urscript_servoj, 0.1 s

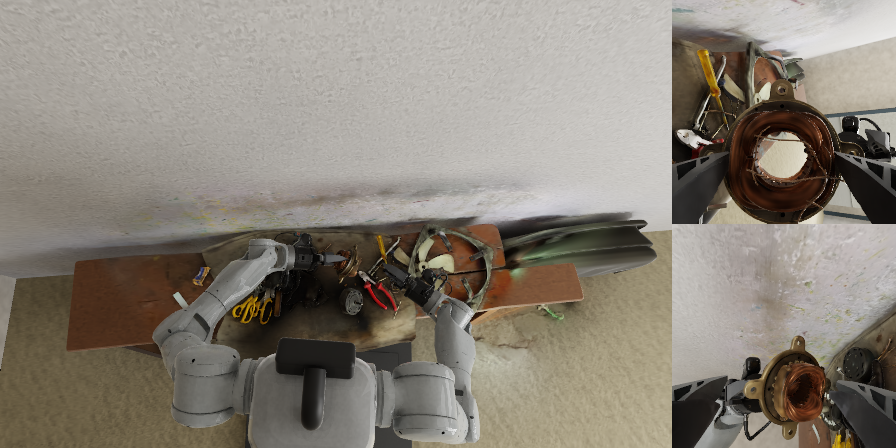R joints -106 -65 93 -72 64 46 57, 337 -174 255, 56 83 -7, 4 -12 -99, 79. L joints 72 -57 -42 -77 -86 43 -20, 360 -26 236, 12 -91 -39, -15 -40 90, 73. Camera 62 -26 1494, 32 1 -95, 8 -100 1
servoj([-1.8460, -1.1339, 1.6267, -1.2633, 1.1181, 0.8078, 0.9907]) # right
rq_move(0) # right
servoj([1.2587, -0.9882, -0.7244, -1.3425, -1.5052, 0.7488, -0.3574]) # left
rq_move(19) # left

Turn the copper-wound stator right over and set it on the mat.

servoj([-1.8051, -1.1641, 1.5577, -1.2160, 1.1613, 0.7948, 0.9947]) # right
servoj([1.3012, -0.9939, -0.7493, -1.2615, -1.5578, 0.7200, -0.5230]) # left
rq_move(153) # left
